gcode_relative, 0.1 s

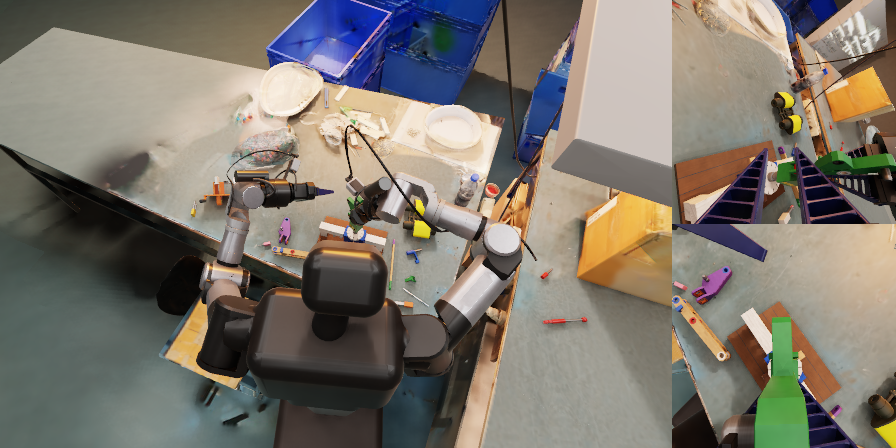R 436 -58 201, 35 36 -87, 71 -70 0, 14. L 507 43 219, 42 -83 -37, -36 -53 77, 28. Camera -172 -22 1221, 49 3 -87, 8 -100 1

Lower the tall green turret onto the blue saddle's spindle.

T1 G91 G1 X-0.1 Y0.3 Z-0.6 A0.0 B0.0 C0.0 S0.0
T2 G91 G1 X0.0 Y0.0 Z0.0 A0.0 B0.0 C0.0 S28.7
